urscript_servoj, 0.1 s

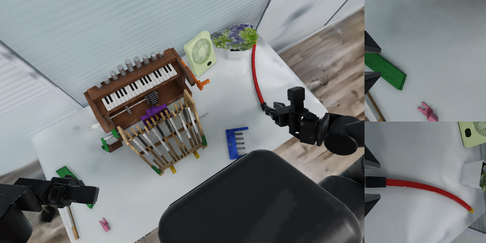R joints -70 -101 144 -122 -78 -27 -34, 235 -461 65, 66 -18 -72, -24 -97 2, 36. L joints -120 72 -153 -118 -5 6 -54, 336 344 124, -2 0 -100, -80 60 1, 27. Camera 163 28 848, 26 -16 -95, -52 -85 0
servoj([-1.2228, -1.7647, 2.5146, -2.1344, -1.3650, -0.4676, -0.5897]) # right
rq_move(169) # right
servoj([-2.0938, 1.2501, -2.6645, -2.0646, -0.0914, 0.1089, -0.9495]) # left
rq_move(191) # left

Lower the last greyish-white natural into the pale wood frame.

rq_move(165) # right
servoj([-2.1127, 1.2572, -2.6994, -1.9232, -0.2003, -0.1494, -0.9096]) # left
rq_move(190) # left
